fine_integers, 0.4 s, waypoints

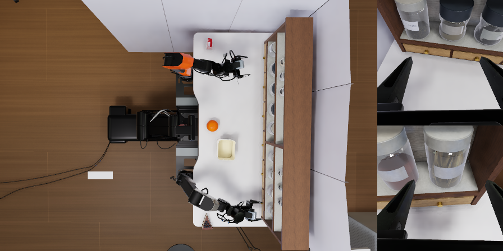R 443 -473 158, 96 -7 -26, -7 -100 0, 88. L 339 344 201, 92 17 -36, 19 -98 0, 92. Camera 10 55 2001, 1 -3 -100, 100 2 1
44289,-47323,15841,24609,-815,18787,8841,33865,34399,20079,-24964,-2322,-17110,9245

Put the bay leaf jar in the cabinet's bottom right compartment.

38810,-47719,18742,24482,-908,18781,8839,33871,34416,20086,-24958,-2326,-17112,9360
